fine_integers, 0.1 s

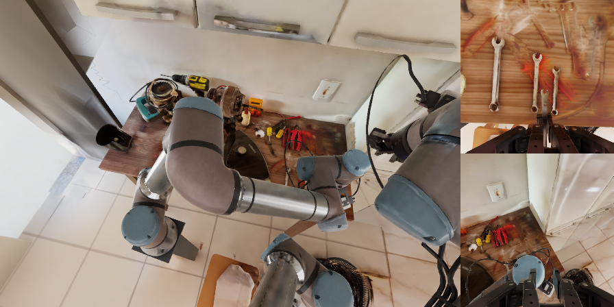R 310 -296 497, 43 -19 -88, -35 -94 3, 27. L 345 -276 92, 1 1 -100, 13 -99 0, 8. Camera -42 -6 911, 49 15 -86, 31 -95 1
31016,-29638,49738,28975,-5096,7120,2715,34513,-27556,9183,-31304,-1995,-172,821

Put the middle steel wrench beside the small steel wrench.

31018,-29643,49728,28967,-5088,7116,2758,38310,-34477,5432,-31336,-1453,-174,3
